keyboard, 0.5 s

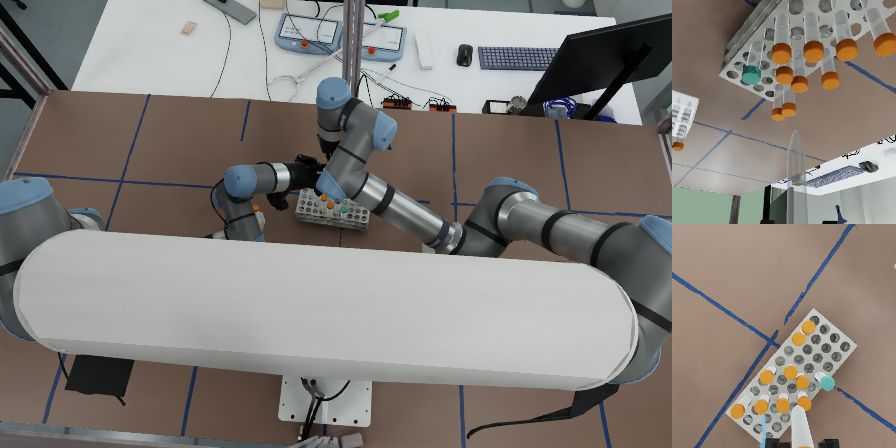R -4 1073 671, 0 100 0, 51 0 -86, 21. L -13 1103 667, 72 55 42, -51 1 86, 36. Camera 1394, 0 91 42, 100 0 0

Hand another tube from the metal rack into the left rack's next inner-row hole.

R> x21 L> x36
